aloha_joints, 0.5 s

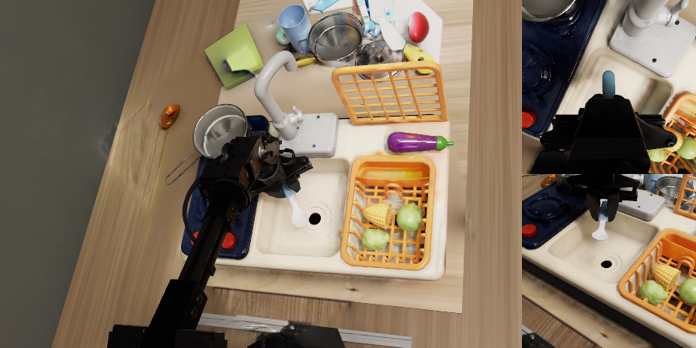R joints 4 -7 32 5 59 -27, 261 28 40, 13 7 -99, 48 -88 0, 15. Camera 4 -250 700, 35 41 -84, 17 -91 -37
[0.064, -0.123, 0.558, 0.092, 1.024, -0.478, 0.26]

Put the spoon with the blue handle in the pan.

[0.328, 0.082, 0.077, 0.012, 1.460, -0.167, 0.00]
